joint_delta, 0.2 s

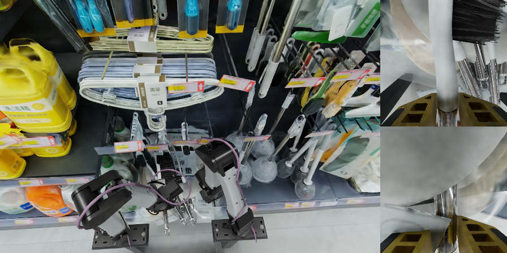R joints 29 126 22 22 10 6, 190 -157 132, 20 -9 -98, 36 -92 16, 21. L joints -58 90 22 -14 -10 -66, 133 73 233, 23 -3 -97, 15 -99 7, 21. Camera -161 -26 1245, 57 -3 -82, -6 -100 0

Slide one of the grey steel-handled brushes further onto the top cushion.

R515448496464498527479 L500500500500500500479
